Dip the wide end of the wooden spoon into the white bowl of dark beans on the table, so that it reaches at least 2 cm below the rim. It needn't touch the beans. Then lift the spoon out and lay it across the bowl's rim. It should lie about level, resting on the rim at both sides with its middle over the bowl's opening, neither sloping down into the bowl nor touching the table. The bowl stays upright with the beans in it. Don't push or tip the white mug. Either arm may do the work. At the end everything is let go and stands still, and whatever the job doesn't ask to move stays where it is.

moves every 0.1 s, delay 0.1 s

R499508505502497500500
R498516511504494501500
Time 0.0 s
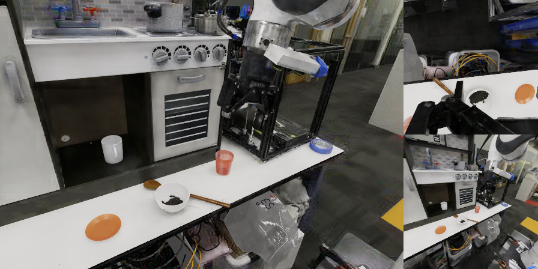C529 R526568370485597482415478451087e626498304

R497530520508489502500
R495542528512486502500
R494555536515481503500
R493563541517478504500
R493569544518476506500
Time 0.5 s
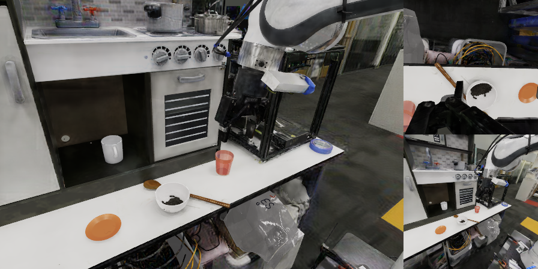C529 R524580379484598491424482438087e623498307

R493571546518475507500
R492572546517476509500
R492572545517476509500
R489573543515478510500
R486573541514479510500
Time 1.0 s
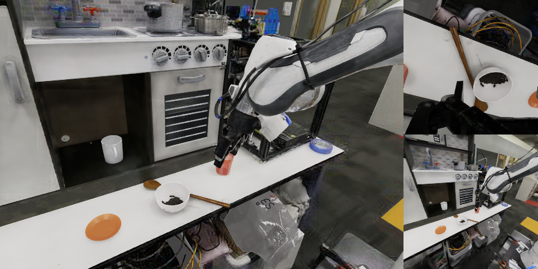C529 R521607396475597506447492416087e615497316

R484572538512482509500
R482570537511485508500
R482562532508489505500
R480553529507491504500
R479539525506494502500
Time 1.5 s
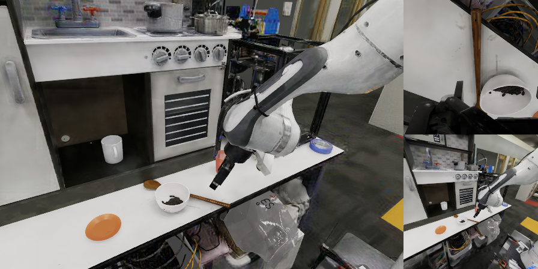C529 R518633405462592511465496406087e597500332

R480528520505496502500
R485515516503498501500
R489506513503499501500
R493499511
R495497510
